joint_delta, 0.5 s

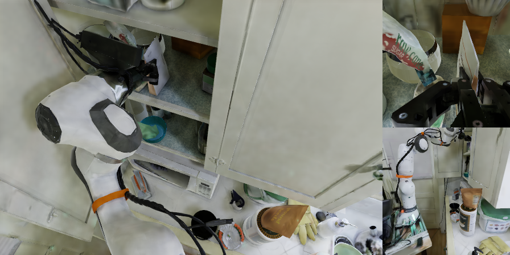R joints 7 10 10 -68 -55 123 -121, 755 62 767, 79 -46 -40, -51 -86 0, 7. Camera 245 9 1252, 51 -6 -85, -11 -99 1

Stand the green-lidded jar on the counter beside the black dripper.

R499500501501506495497524
